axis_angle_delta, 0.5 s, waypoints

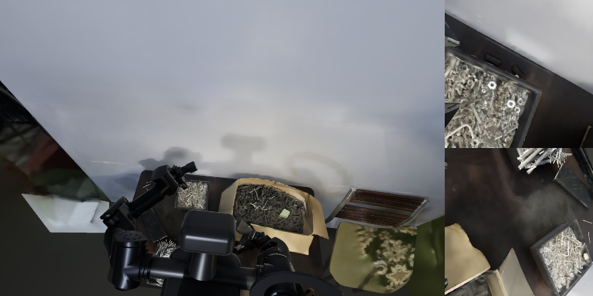R 210 -118 178, 24 55 -80, 91 -41 -1, 107. L 497 201 134, 28 -24 -93, -87 -47 -14, 64. Camera -82 -44 1357, 57 4 -82, 11 -99 3

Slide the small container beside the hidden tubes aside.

right position: -4.6 6.7 -5.2; rotation: -0.16 0.03 0.99 12.1
left position: 4.2 -3.6 -0.4; rotation: 0.53 0.40 -0.75 24.5; gripper: 5.8
